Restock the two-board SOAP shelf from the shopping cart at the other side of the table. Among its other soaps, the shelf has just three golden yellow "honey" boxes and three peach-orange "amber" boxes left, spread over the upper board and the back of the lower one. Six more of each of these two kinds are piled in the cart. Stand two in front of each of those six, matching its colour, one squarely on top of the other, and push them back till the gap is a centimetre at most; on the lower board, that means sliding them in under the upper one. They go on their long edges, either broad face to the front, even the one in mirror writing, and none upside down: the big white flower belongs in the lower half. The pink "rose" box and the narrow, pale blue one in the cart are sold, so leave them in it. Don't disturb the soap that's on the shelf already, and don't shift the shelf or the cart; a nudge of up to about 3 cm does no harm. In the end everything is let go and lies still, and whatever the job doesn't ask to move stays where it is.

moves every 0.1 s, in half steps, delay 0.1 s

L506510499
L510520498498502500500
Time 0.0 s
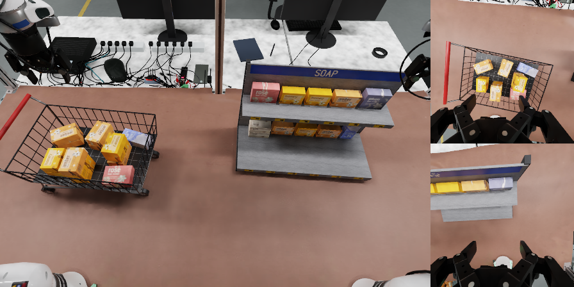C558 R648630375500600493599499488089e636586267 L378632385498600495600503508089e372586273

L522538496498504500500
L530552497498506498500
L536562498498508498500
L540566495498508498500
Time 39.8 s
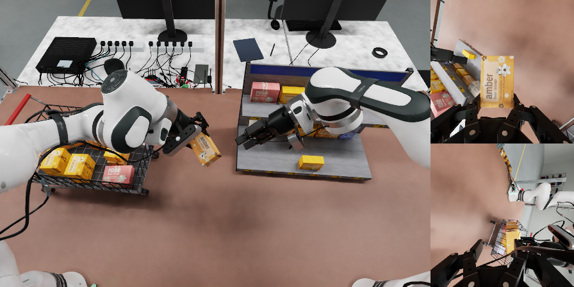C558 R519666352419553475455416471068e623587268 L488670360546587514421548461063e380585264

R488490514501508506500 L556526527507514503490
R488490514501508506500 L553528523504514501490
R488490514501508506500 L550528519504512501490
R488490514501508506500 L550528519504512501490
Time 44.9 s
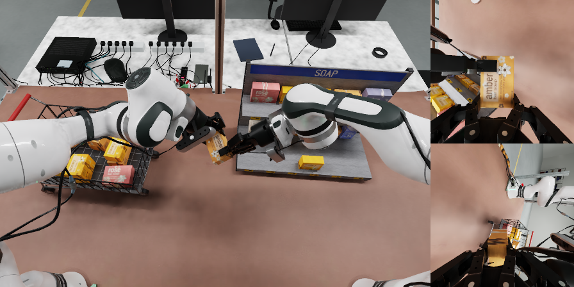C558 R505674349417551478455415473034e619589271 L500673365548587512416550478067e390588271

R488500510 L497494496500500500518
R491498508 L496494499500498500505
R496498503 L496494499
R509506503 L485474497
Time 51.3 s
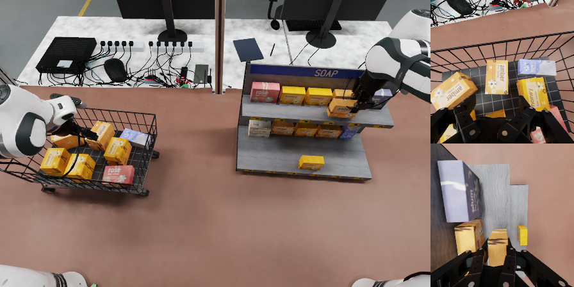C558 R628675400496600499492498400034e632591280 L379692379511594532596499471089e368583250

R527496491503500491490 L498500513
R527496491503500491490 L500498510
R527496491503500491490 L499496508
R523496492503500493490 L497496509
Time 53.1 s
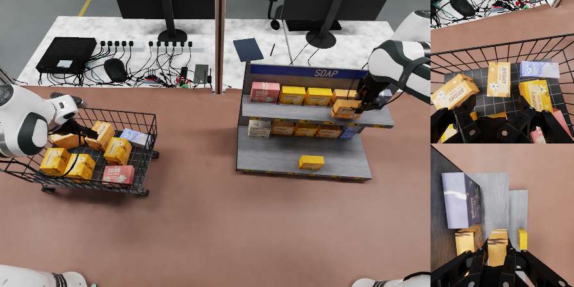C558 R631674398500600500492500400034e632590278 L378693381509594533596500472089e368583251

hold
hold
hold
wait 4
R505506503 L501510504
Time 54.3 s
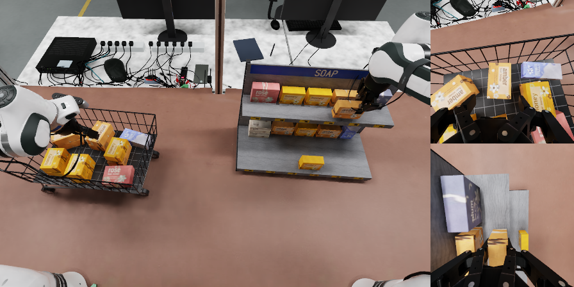C558 R633676399500600501491501400034e633590278 L378695382509594533596501472089e369583254

R500520500 L509556519
R498514500 L511550518
R498510500 L513544518
R498506502500500502527 L515536516
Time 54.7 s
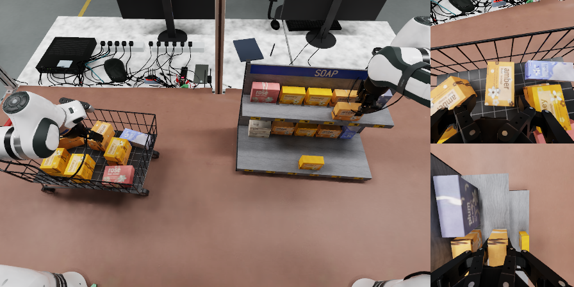C558 R633678399500600501491501400034e633590278 L378704385507594533596502473089e370584262

R498504502500500502527 L517532515
R498504502500500502527 L516526511499502494500
R498504500500500502518 L516520509501502494500
R498486498498500502505 L516512507501504496500
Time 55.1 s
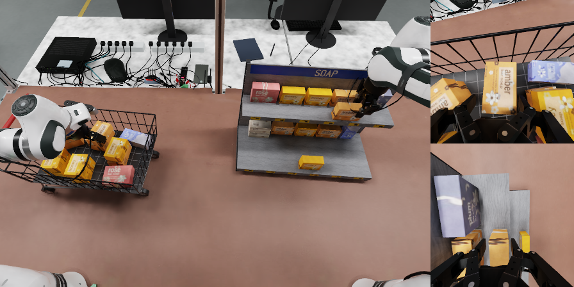C558 R633678399500600502491501400058e633590278 L378709387507594532596502473089e371584267

R498466498 L513504504501504496500
R496446499 L513500502501504496500
R495428497 L512496500501504496500
R495432495 L512496500501504496460
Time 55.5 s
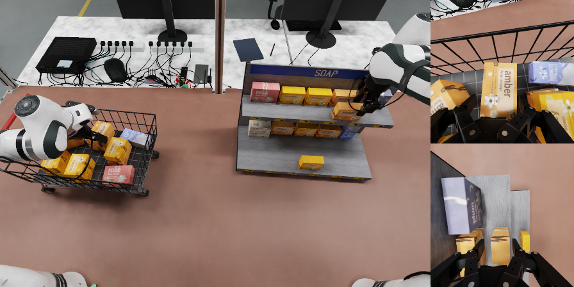C558 R633674400500600502491502400061e633590278 L379710388507594532596502474089e371585269

R497444494 L512498498501504496460
R497468494 L512498498501504496460
R497484494 L512498498501504496460
R497494494 L510498498501504496460
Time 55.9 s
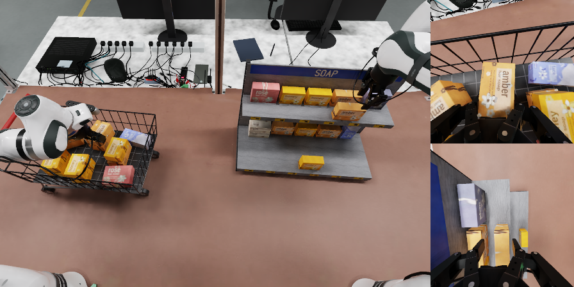C558 R633667400499600503491503400061e633589277 L379710388507594532596502473063e371585269

R497498494 L510498498501504496460
R497496494 L510476498501504496460
R497496494 L510452498
R497496494 L519424494499502494490
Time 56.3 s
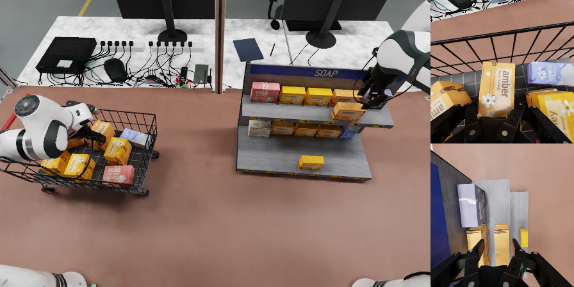C558 R633666400499600503491503400061e633589277 L379709388508594533596502473063e371585269

R497496494 L530402484497502492490
R497496494 L529410479497502492490
R497496496 L543412470496500489490
L554420462496498487490
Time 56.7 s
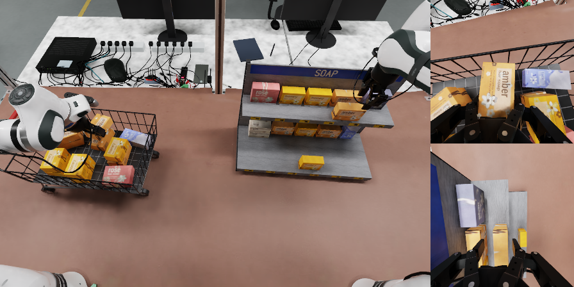C558 R633666399499600502491501400061e633589277 L382701390510594532596500472063e371584265

L566426458493496483490
R498502502 L568430459493496483490
R498504502 L560436463493496483490
R498504502 L550444464493496485490
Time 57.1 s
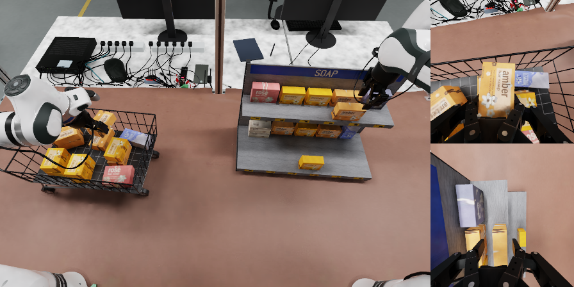C558 R633666398499600501491501400061e633589277 L389692387514595530596495472063e370583259

R499504504 L543452468495496485490
R499502504 L537456469496498487490
R499502504 L533460470496498489490
R499502504 L530464472496498491490
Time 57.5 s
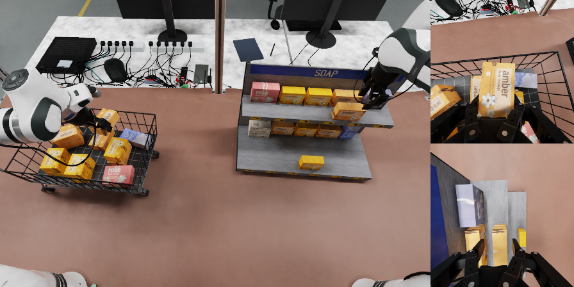C558 R633666398499600501491501400061e633589277 L394688385517594528596490473063e370583257

R499504504 L530464472496498491490
R499504504 L530466472496498489490
R499504504 L528466473496498489490
R499504504 L526466473496498489490
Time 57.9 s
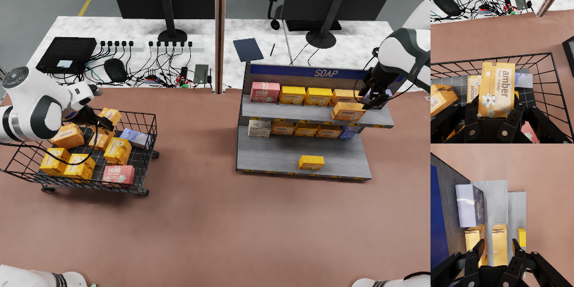C558 R633666398499600501491501400061e633589277 L397686385519594527596489474063e370583256

R497504505 L522468474496498491490
R497504505 L518472474497498492490
R497502505 L516474475499498492490
R497502505 L514476475499498492490
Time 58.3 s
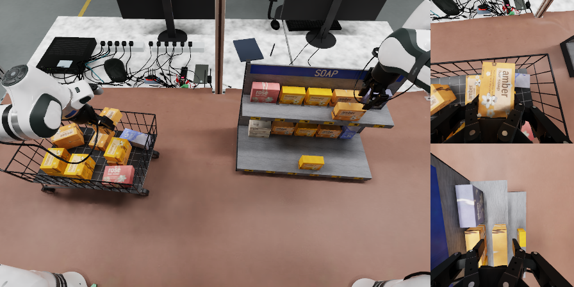C558 R633666398499600501491501400061e633589277 L398685385520594527596487474063e370583255

R497502505 L514476475499498492490
R496502503 L514476475499498492490
R496502503 L514476475499500492490
R496502503 L514476475499500492490
R496500503 L514476475499500492490
R496500503 L514476475499500492490
R494500503 L514476475499500492490
R494500503 L510478478
R494502503 L503486483
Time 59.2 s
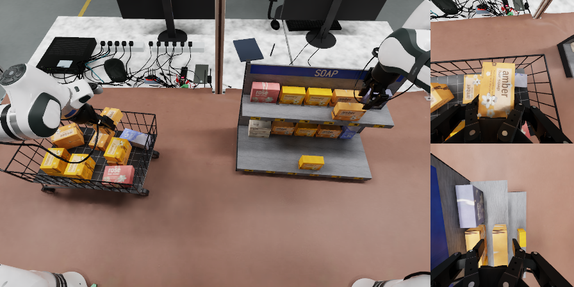C558 R633666399499600501490501400061e633589277 L400683383522594526596485475063e370583254

R494502503 L498496488
R494500503 L495506493
R494500501 L495510495
R496500501 L495512497
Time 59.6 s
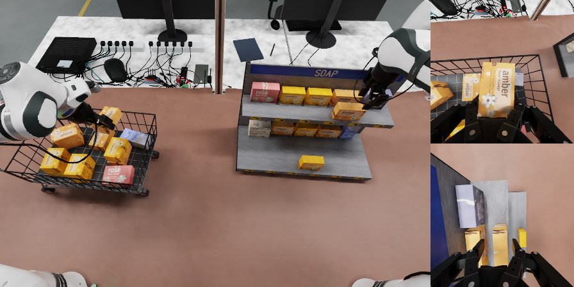C558 R633666399499600501490501400061e633589277 L400681382523594526595484475063e369583251

R496500501 L496510499
R496500501 L498506500
R496500501 L498504502
R494500501 L498504502
R494500501 L496504503
R496500501 L496504503
R496500501 L496504503
R496500501 L498504502
R496500501 L498504502
R494500501 L498504502
R496500501 L498504502
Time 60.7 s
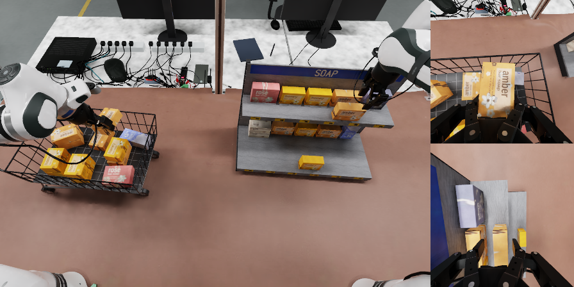C558 R633666399499600501490501400061e633589277 L400682381523594526595484475063e369583251

L498504502
L498504502
L498504502
L499502504
L499502504
L499500504
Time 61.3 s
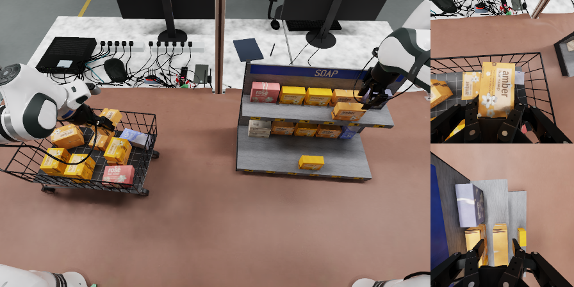C558 R633666399499600501490501400061e633589277 L400682381523594526595484475063e369583251

L499500504
L501500504
R487500496502496502507 L512498500500500498490
R476500492503492504507 L524496496
R457498485503486508507 L545492490497498492490
R441498478504480509500 L560490483494496491490
R432498470506476511500 L571486477492496489490
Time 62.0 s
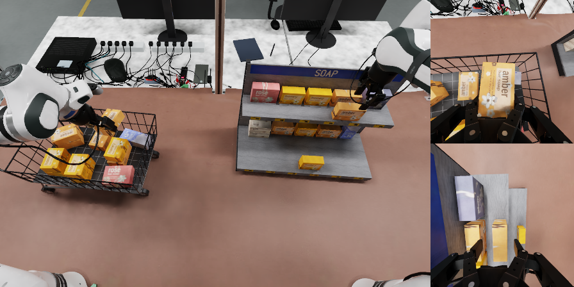C558 R629666399496600501494501400068e632589277 L403682380525593525595481474063e369583251

R428498462506476513500 L577482474490494488490
R427496456508476513500 L578480472490494488490
R427494454511476514500 L579478474490492488490
R429494454511476514500 L579476476490492488490
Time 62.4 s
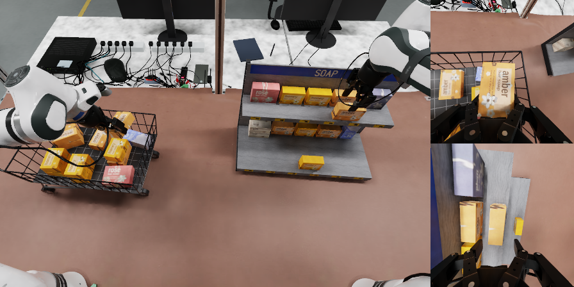C558 R617666397489599501505501400068e632589276 L414681376531592522593474476063e369583251

R428496452511476514500 L579476476490492488490
R428496452510476512500 L579476476490492488490
R429498454510476512500 L579478478488492488490
R429498454510476512500 L579478478488492488490
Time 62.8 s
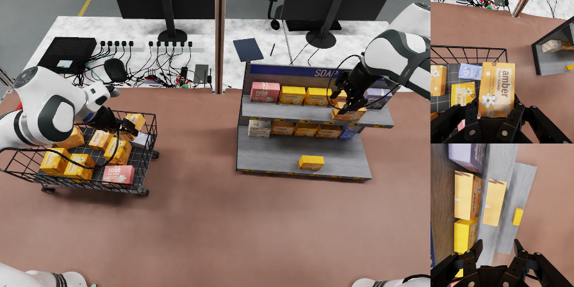C558 R605665393481598501517504402068e631588272 L426679372537591519592467478063e370583250

R431498454511476514500 L579478478488494488490
R431498454513476514500 L580478479488494488490
R433498455513476514500 L580478479488494488490
R433498453512476512500 L582480481488492488490
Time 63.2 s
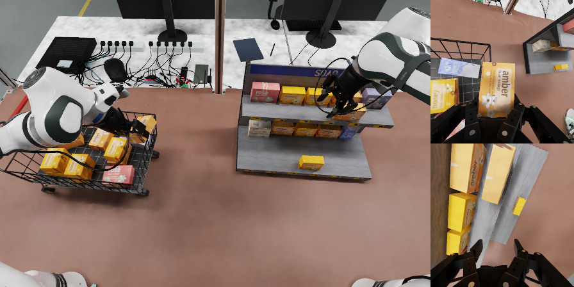C558 R593665389473596501528509404068e630587269 L437676368544589516589459481063e370583249

R433498453510478512500 L582482481488492488490
R433498453512478512500 L584482481486494488490
R433498455512478512500 L584484483486494488490
R433500455514478512500 L585486485486494488490
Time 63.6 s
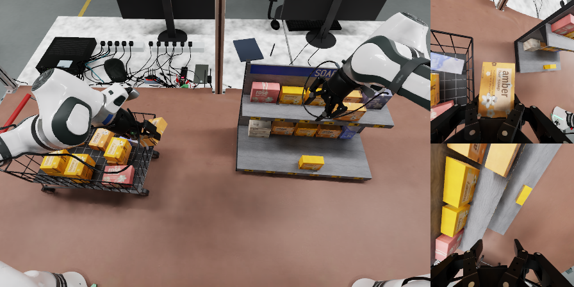C558 R582664385466594500539514409068e630586267 L448673363550586513587452484063e370583249

R435500455514478512500 L585488487486494488490
R435500455515480514500 L587490488486494488490
R435500455517480513500 L590492492484494489490
R437500456517480513500 L590494494484494489490
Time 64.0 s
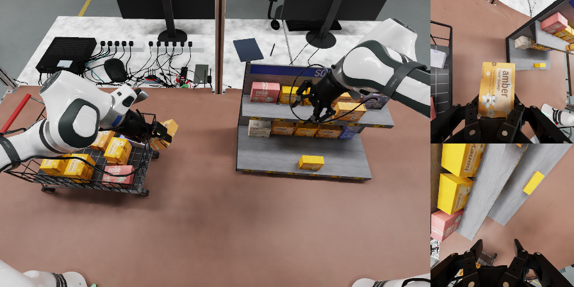C558 R570664381459591499548521415068e629586266 L459670358556583510583446488063e371583249

R437500455518482511500 L593496495484494489490
R439500454518482511500 L593496495486494488490
R439500454519482513500 L595496495486494490490
R439500454519482513500 L595494497486494490490
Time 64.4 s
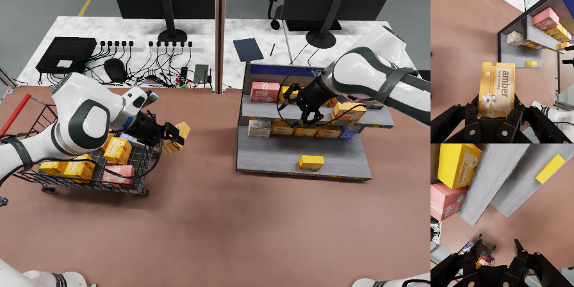C558 R558664377452588500554529421068e628586264 L470668354561579505579440491063e373583251

R441500456519482513500 L595494499486492488490
R441500456520482511500 L596498501488492488490
R441500456520482511500 L596504503488492490490
R441500456520484511500 L598512505488492492490
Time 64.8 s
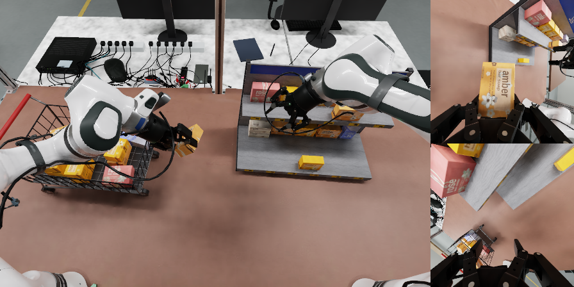C558 R546663373446584500559539430068e627586263 L481666350566575502575434495063e375583254

R441502456521484513500 L600518504488492492490
R444502457519484513500 L597528509489494494490
R445502457518482511500 L596536511491494494490
R446502459520482511500 L584538515491494496490
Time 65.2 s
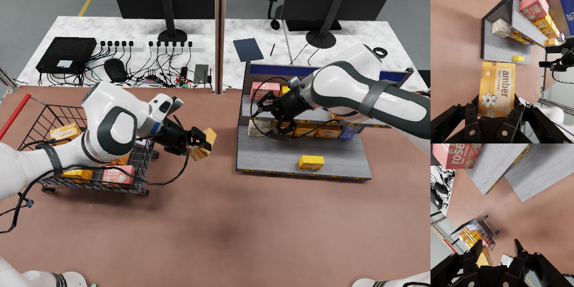C558 R534662369439579500562548438068e626586262 L492667347569572500572431498063e378584257

R445504463520484511500 L573538519493494497490
R462508472516490507500 L555530521496494499490
R469510477513492506500 L544522520496496499490
R474512480513492506500 L538516520496496499490
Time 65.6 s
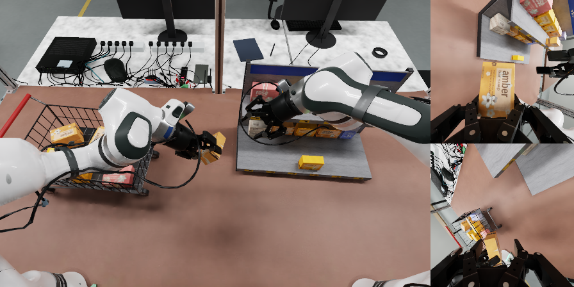C558 R525661364434575500564556447068e625586262 L499672347570572499572430500063e382585262

R474512482513492506500 L534514518
R481514487511494502500 L531512517
R484516489510496500500 L530510517
R486516492510496500500 L529510515
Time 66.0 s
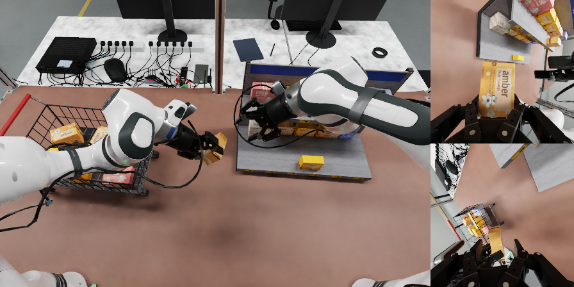C558 R520661362431573499564560452068e624586262 L501673347570572499572430500063e383585263

R484514493509496503500 L528508517
R484514493509496503500 L528508517
R489512496509498503500 L528508517
R489512496508498501500 L527510515
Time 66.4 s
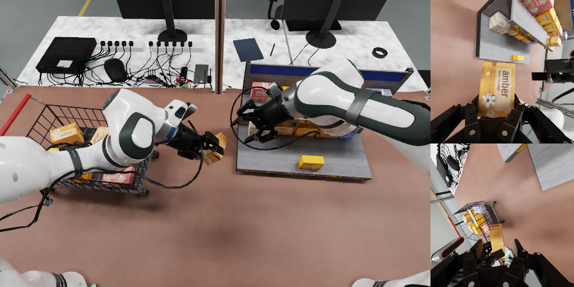C558 R517661361430572498564562455068e624586262 L501673347570572499572430500063e383585264

R487512496508498501500 L525510516
R489510498508500501500 L523510514
R494510499508500501500 L519508513
R498510502506500499500 L517504513
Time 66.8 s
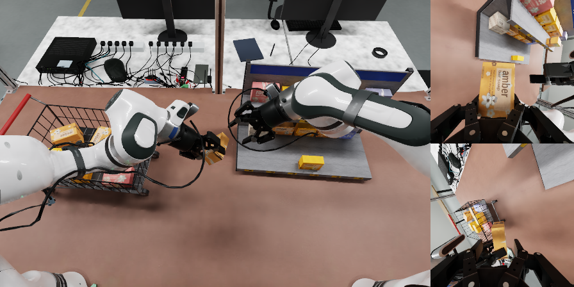C558 R515661360429571498564563457068e623586262 L502673348570572499572430500063e384585265

R502512502506502499500 L514504512
R502512502506502499500 L514504510
R502510502506502499500 L510504508
R502512502506502499500 L510504508
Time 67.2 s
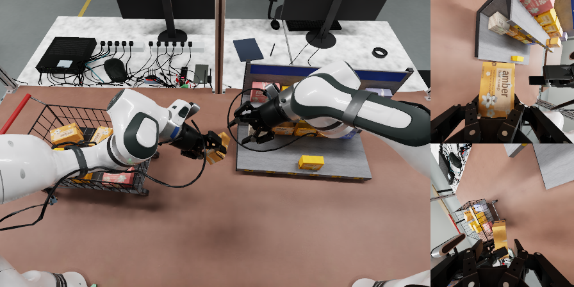C558 R515661360429571498564563457068e623586262 L503674348570571499571430501063e385585265

R502512502506502499500 L507502507
R502512502506502499500 L507502507
R502512502506502499500 L507502507
R502512502506502499500 L507502507
R504512499 L507502507
R506510497 L507504507
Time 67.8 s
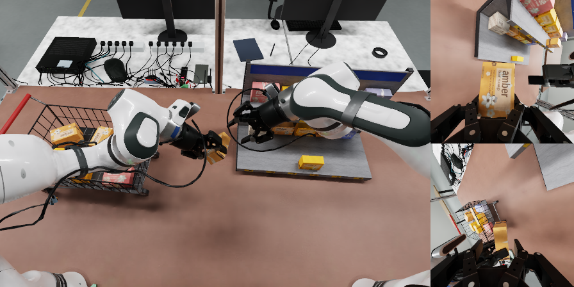C558 R515661361429571500564564458068e623586262 L504674348570571499571430502063e385585266

R508506497 L503504508
R508500499 L501502506
R506496499 L499500504
R506494499
